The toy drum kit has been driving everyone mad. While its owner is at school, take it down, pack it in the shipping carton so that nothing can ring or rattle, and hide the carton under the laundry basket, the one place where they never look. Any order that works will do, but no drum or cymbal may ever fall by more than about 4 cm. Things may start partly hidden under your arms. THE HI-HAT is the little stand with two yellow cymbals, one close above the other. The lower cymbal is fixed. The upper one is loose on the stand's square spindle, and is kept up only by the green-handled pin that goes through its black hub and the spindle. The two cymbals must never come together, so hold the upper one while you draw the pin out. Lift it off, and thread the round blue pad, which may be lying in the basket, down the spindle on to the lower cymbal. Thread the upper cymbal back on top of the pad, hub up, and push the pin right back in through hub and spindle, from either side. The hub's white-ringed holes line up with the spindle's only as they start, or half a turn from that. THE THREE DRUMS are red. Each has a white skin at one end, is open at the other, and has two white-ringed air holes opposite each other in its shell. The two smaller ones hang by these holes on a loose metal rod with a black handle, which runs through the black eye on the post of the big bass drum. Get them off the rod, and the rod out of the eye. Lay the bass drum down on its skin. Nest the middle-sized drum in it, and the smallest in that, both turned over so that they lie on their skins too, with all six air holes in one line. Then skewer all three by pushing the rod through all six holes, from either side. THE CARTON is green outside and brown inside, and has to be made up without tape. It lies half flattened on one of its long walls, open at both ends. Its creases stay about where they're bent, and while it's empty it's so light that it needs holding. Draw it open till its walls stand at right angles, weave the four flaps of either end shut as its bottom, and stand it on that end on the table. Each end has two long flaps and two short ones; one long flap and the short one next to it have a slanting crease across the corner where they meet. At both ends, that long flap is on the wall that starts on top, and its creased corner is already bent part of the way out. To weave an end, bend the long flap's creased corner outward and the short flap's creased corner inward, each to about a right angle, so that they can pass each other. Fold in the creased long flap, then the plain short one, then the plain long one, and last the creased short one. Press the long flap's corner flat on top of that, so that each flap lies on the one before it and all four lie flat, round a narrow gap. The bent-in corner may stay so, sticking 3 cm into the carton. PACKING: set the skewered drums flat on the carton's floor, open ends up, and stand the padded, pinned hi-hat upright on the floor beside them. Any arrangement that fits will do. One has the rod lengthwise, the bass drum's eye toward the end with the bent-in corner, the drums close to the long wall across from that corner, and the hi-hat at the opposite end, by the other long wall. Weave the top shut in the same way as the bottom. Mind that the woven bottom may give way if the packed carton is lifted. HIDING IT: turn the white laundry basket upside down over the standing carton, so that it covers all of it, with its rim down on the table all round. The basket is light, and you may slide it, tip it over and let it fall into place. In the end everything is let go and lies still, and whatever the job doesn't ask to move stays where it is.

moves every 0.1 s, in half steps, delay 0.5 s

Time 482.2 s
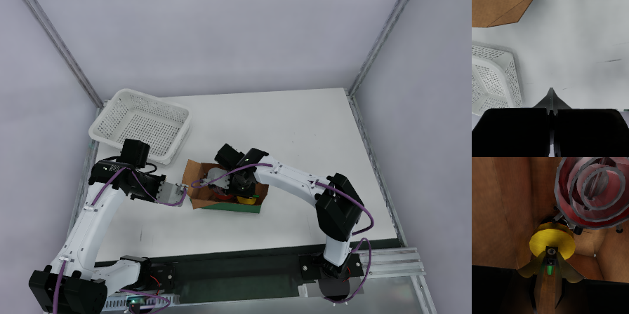C562 R509724330481598502510500600017 L437701325524595518476524406000

R502506498
R502504498500500498508
R502504498
R502504498
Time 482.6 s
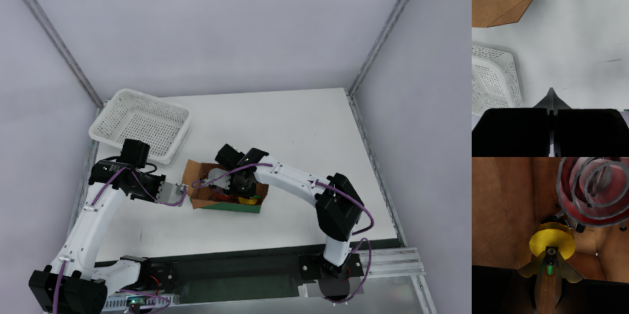C562 R509724329482598502510500600017 L437701325524595518476524406000

hold
hold
hold
R500502500500500500504
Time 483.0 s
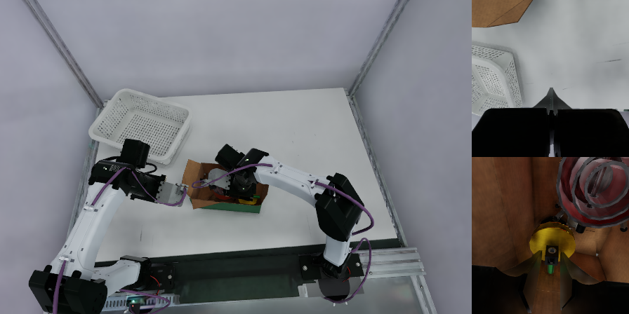C562 R510725329482598502510500600028 L437701325524595518476524406000

hold
hold
hold
hold
hold
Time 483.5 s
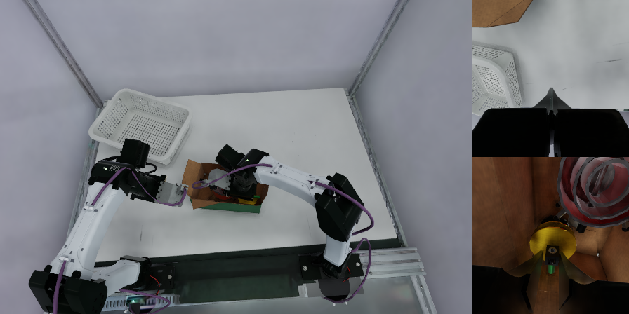C562 R510725329482598501510500600026 L437701325524595518476524406000

R498494502
R498488502
R498464502
R498442500
R498398502
R498364500
R504344496500504500500
R517342489496508496500
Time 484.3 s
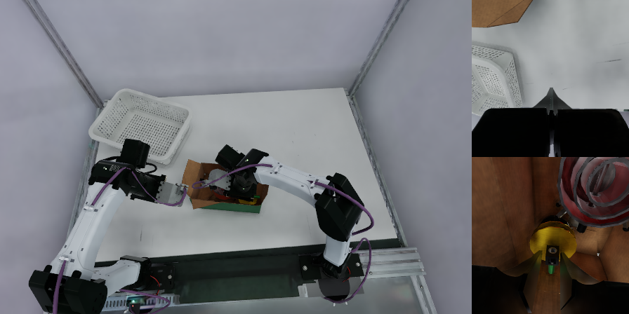C562 R510725329483598501510500600029 L437701325524595518476524406000

R533386486488524493500
R543436487481538489500
R549494490473550486500
R544516497471556486500
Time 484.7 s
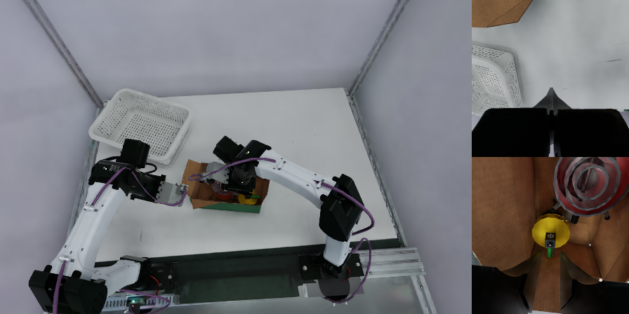C562 R508712331480598504510498600029 L437701325524595518476524406000

R532518502475558492500
R524514504478560496500
R520512506480560500505
R520512506480562500505
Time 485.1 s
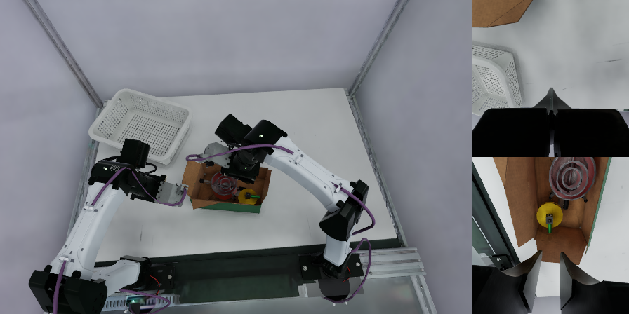C562 R509691332476597507518497598029 L437701325524595518476524406000

R520514506478562500506
R520512504480562502500
R520512504480562502505
R520512504480562502500
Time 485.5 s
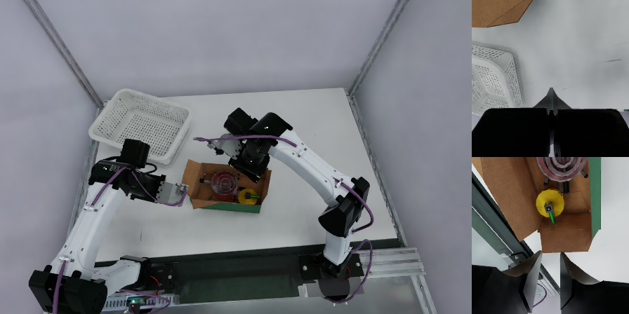C562 R515692334481598505543504590030 L437701325524595518476524406000

R516504505484562505505
R515500507485562507500
R515500507485562507500
R515496509487562507500
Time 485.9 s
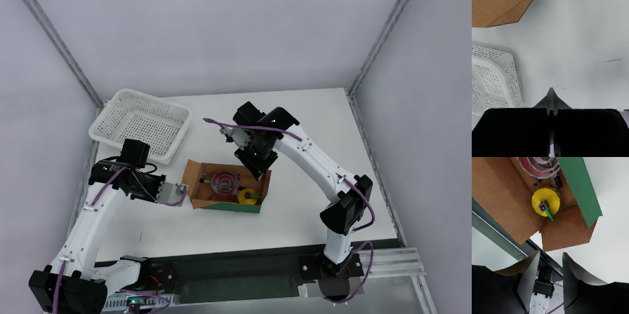C562 R519693336482598504566509574036 L437701325524595518476524406000

R515494511487562507500
R513496511487560507500
R508496507492544505500
R506498504492540505500
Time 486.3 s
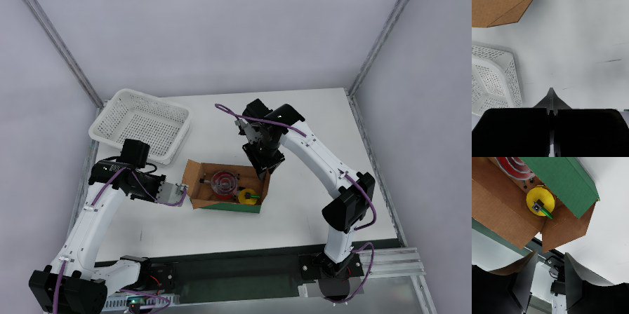C562 R524696337483599501584514552041 L437701325524595518476524406000

R504496504494538506500
R508496507492540505500
R511496509492542505500
R511496509492544505500
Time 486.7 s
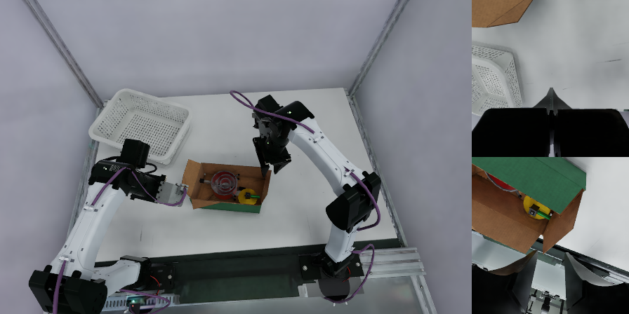C562 R527696339483598501595517526041 L437701325524595518476524406000

R506496504494534506500
R502494502496526506500
R496494502498516504500
R496494500498512504500
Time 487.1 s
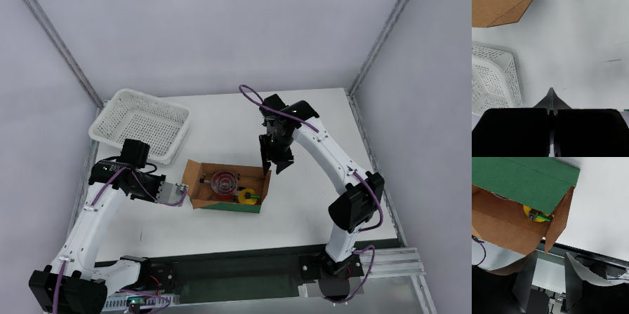C562 R529696340482598501598518510041 L437701325524595518476524406000

R496496502498508504500
R496496502498506504500
R496496500498506504500
R498496500498506502500
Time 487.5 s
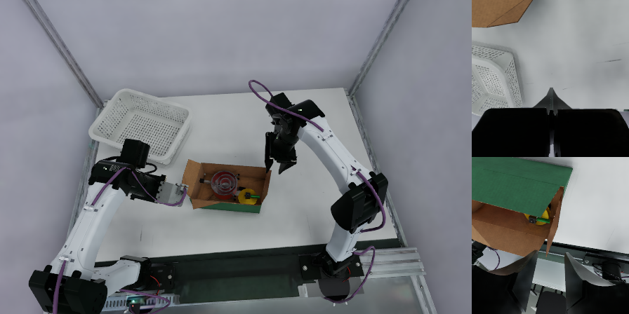C562 R531696341482598501598518495041 L437701325524595518476524406000

R498496502500506502500
R498496502
R498496502
hold
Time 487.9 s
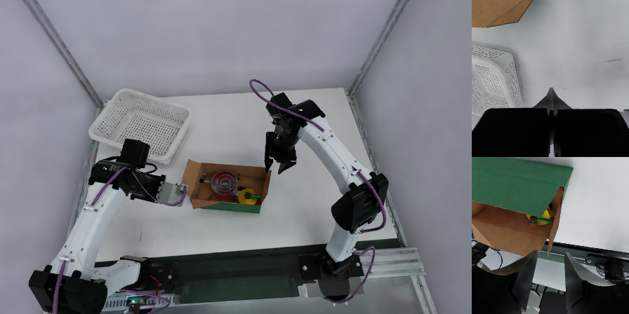C562 R531696341481598501598519493041 L437701325524595518476524406000

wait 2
R502508506 L516500501500506502500
R505518510 L532502500500512502500
R505530514 L556502502500520502500
R503536514 L566500503502522500500
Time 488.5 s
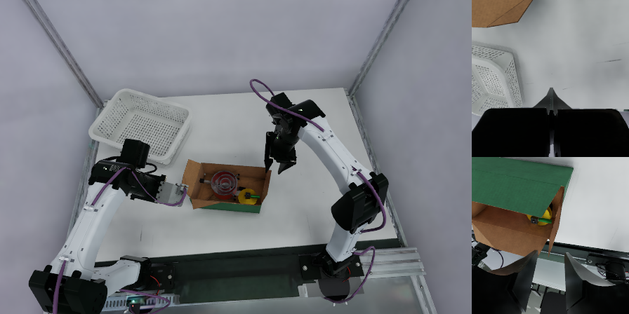C562 R531696341481598502598519492041 L437701325524595518476524406000

R499534514 L562498507502520500500
R497528512 L547494510504514500500
R495526510 L539490513506510500500
R494526506 L535486515508508501500
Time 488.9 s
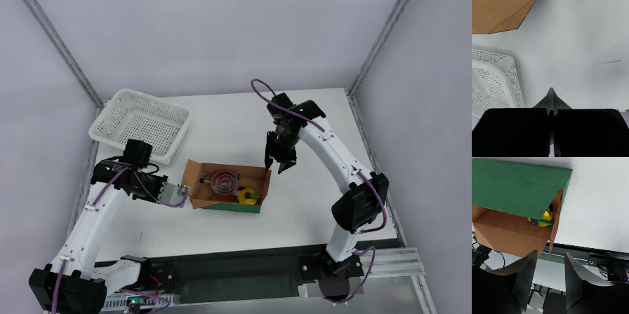C562 R531697342481598502598519490041 L439701325524596517472523407000

R494526504 L531484516508506501500
R494524504 L525482516508504501500
R494520504 L521484516508504501500
R494516502 L517484515508502501500
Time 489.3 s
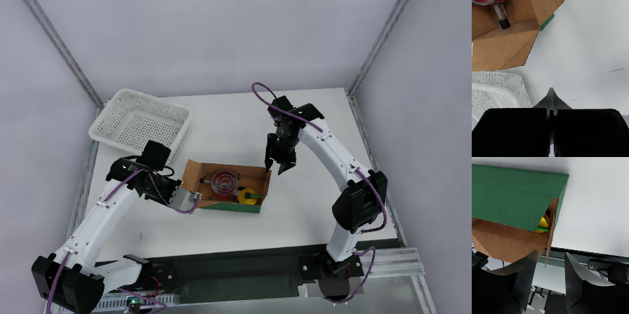C562 R532702343481598502598519489041 L448703324526596511461521410000

R494518500 L513484515508500501500
R492520499 L511484515508500501500
R492518499 L509484515508498501500
R492514499 L507482515508498501500
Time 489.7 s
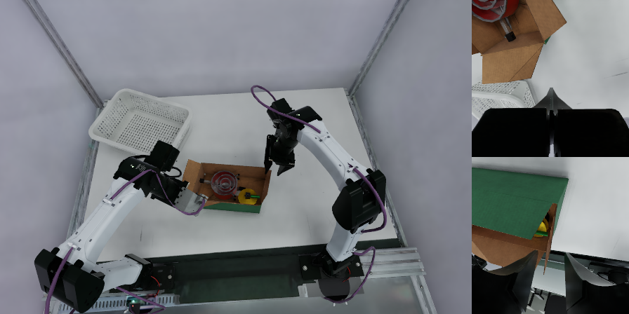C562 R531705344481598502597519489041 L453704324527596509456521413000

R494508500 L505482514508498501500
R496508498 L503482514508498501500
R496508496 L503484514508498501500
R496508496 L503484514508498501500
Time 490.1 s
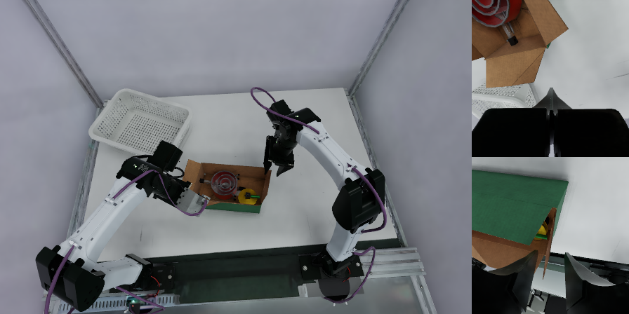C562 R531707344481598503597519489041 L454704324527596509454521414000

R496508496 L503484514508498501500
R496508496 L503484514506498500500
R496508496 L503484514506498500500
R496508496 L501486512506498502500
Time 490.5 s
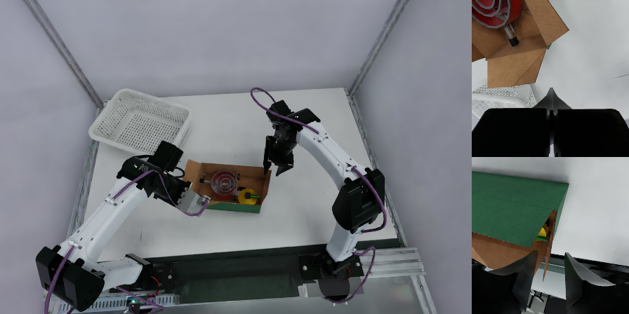C562 R531707345480598503597520489041 L455704324528596509454522414000

R496506496 L499490508
R498506498 L500492506
R498504498 L502490506
R498506498 L502490506
R498504498 L502492506
R498504498 L502492506
